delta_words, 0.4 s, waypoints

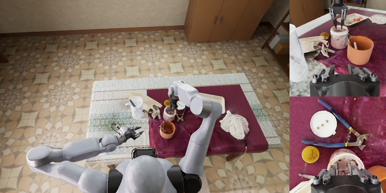R 214 1179 658, 0 100 0, 31 0 -95, 31. L -27 1133 465, 64 57 51, 62 0 -78, 35. Camera 1281, 0 83 55, 100 0 0

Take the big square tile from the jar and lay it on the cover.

R left 2 down 5 near 1 tipaway 0 open 1 L left 1 tipaway 0 open 1
